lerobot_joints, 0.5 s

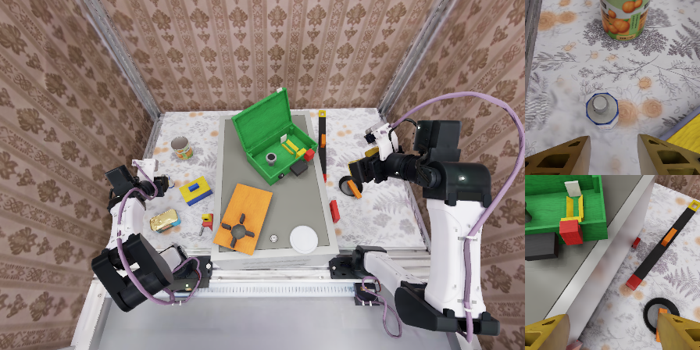R joints -5 59 88 -77 -27 -26, 226 -243 341, 62 41 -67, 55 -84 -1, 56. L joints 30 66 37 -20 25 25, 294 414 118, 73 -2 -68, -3 -100 -1, 29. Camera -108 3 845, 50 3 -87, 0 -100 -3
{"right_j1.pos": -4.8, "right_j2.pos": 59.3, "right_j3.pos": 87.6, "right_j4.pos": -76.6, "right_j5.pos": -26.7, "right_j6.pos": -26.0, "right_grip.pos": 60, "left_j1.pos": 30.1, "left_j2.pos": 65.6, "left_j3.pos": 36.9, "left_j4.pos": -19.5, "left_j5.pos": 24.6, "left_j6.pos": 25.2, "left_grip.pos": 31}

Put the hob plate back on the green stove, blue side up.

{"right_j1.pos": -4.8, "right_j2.pos": 59.3, "right_j3.pos": 87.6, "right_j4.pos": -76.6, "right_j5.pos": -26.7, "right_j6.pos": -26.0, "right_grip.pos": 61, "left_j1.pos": 23.5, "left_j2.pos": 53.8, "left_j3.pos": 51.3, "left_j4.pos": -54.7, "left_j5.pos": 33.1, "left_j6.pos": 42.6, "left_grip.pos": 32}
